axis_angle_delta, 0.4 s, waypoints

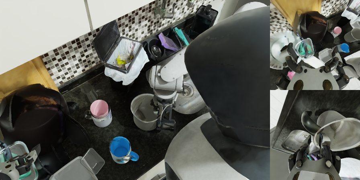R 288 -56 261, -3 -4 -100, 67 74 -5, 27. L 353 440 495, 75 -31 -59, -39 -92 -1, 121. Camera 22 272 1107, 42 -30 -86, -58 -81 0

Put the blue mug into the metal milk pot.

right position: 0.8 -2.5 4.7; rotation: 0.52 0.14 -0.84 10.3; gripper: 2.7
left position: -2.1 -5.9 -3.9; rotation: 0.33 0.21 -0.92 19.4; gripper: 9.2
